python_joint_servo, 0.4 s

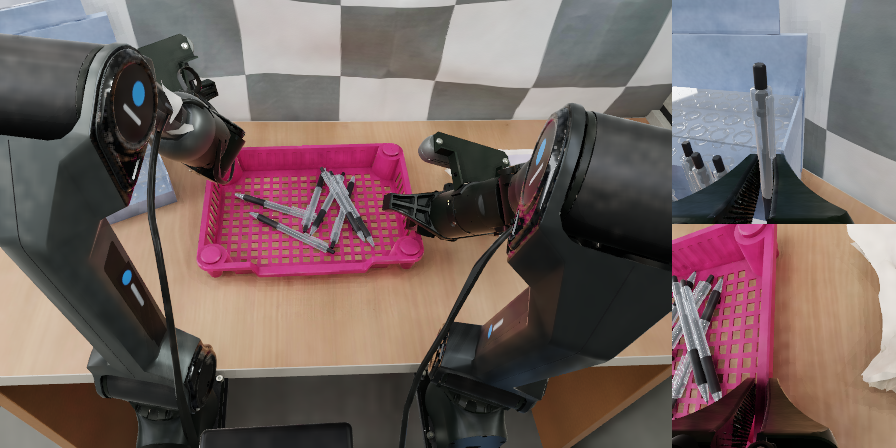R joints -21 78 -18 66 31 -73, 239 -132 44, 50 34 -80, 4 -93 -37, 7. L joints -13 92 -33 -66 -54 37, 369 250 151, 74 61 -29, 63 -77 -3, 9. Camera -192 1 581, 62 -3 -78, -2 -100 2
right.servo_j([-0.361, 1.364, -0.319, 1.152, 0.536, -1.278])
right.gripper.move(0.007)
left.servo_j([-0.229, 1.606, -0.573, -1.160, -0.950, 0.638])
left.gripper.move(0.009)

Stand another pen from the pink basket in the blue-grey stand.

right.servo_j([-0.361, 1.372, -0.317, 1.137, 0.540, -1.264])
right.gripper.move(0.001)
left.servo_j([-0.226, 1.669, -0.538, -1.109, -0.979, 0.557])
left.gripper.move(0.004)
